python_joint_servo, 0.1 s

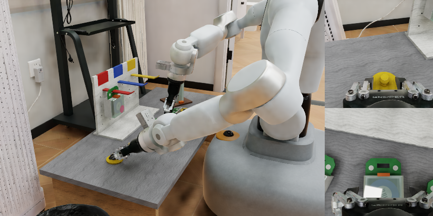R joints -2 69 -61 91 137 -25 74, 452 8 305, 19 4 -98, 17 -99 0, 97. L joints 60 -25 14 -95 -63 2 -9, 517 326 288, 79 -22 -58, -27 -96 0, 44. Camera -23 1165 877, 36 -85 -38, -92 -39 0
right.servo_j([-0.040, 1.204, -1.060, 1.595, 2.398, -0.431, 1.286])
right.gripper.move(0.097)
left.servo_j([1.046, -0.429, 0.251, -1.653, -1.091, 0.043, -0.165])
left.gripper.move(0.044)

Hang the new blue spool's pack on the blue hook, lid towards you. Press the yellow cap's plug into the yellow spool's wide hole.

right.servo_j([-0.009, 1.220, -1.137, 1.557, 2.401, -0.408, 1.216])
right.gripper.move(0.098)
